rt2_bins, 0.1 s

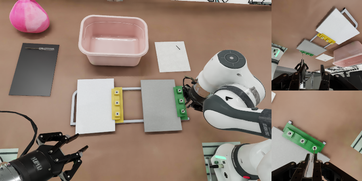R 233 -328 129, -5 -4 -100, -84 -54 6, 10. L 65 97 318, 46 -58 -67, 78 62 0, 38. Camera 10 -9 859, 37 -11 -92, -4 -99 10

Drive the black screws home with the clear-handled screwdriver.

0 128 128 128 126 126 93 255 128 128 128 128 128 128 139
